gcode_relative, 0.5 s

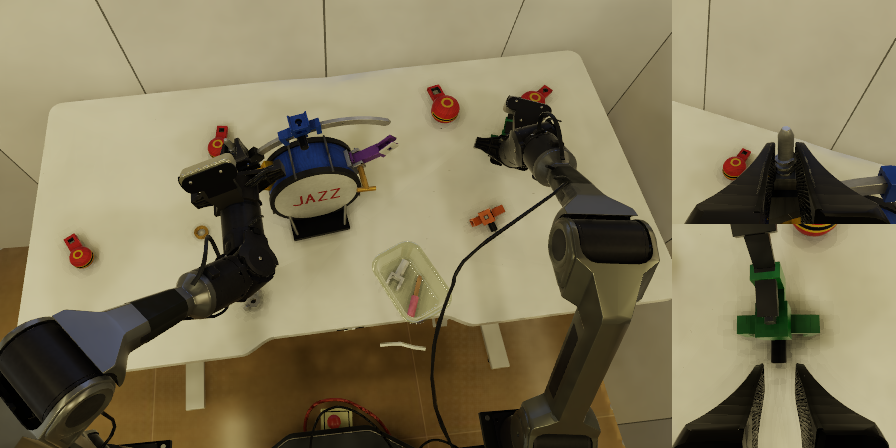R 512 -388 40, 46 -17 -87, -36 -93 -1, 22. L 436 115 227, 98 12 -16, 16 -95 28, 14. Camera -7 -15 868, 43 -3 -90, -7 -100 -1

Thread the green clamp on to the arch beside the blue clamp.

T1 G91 G1 X8.3 Y-2.3 Z-14.1 A0.0 B0.0 C0.0 S21.8
T2 G91 G1 X0.0 Y0.0 Z0.0 A0.0 B0.0 C0.0 S0.0
